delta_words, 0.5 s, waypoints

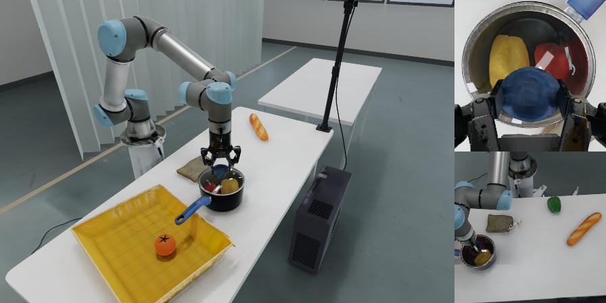R -23 630 847, 0 100 0, -100 0 -9, 57. Camera 763, 0 54 84, 100 0 0

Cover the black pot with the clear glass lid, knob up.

R right 0 tipaway 0 open 23
